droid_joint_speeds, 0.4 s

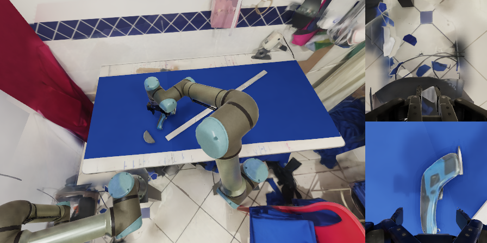R joints 124 -64 95 -122 -90 -123, 436 140 86, 0 0 -100, -37 -93 0, 87. L joints 190 -25 109 -172 -97 13, -192 806 -306, 12 -2 -99, -99 2 -12, 23. Camera -123 30 1021, 47 -3 -88, -10 -99 -2

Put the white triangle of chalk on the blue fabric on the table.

[0.00, 0.00, 0.00, 0.00, 0.00, 0.00, 0.00, -0.68, -0.99, 0.27, 0.67, 0.15, -0.05, 1.00]
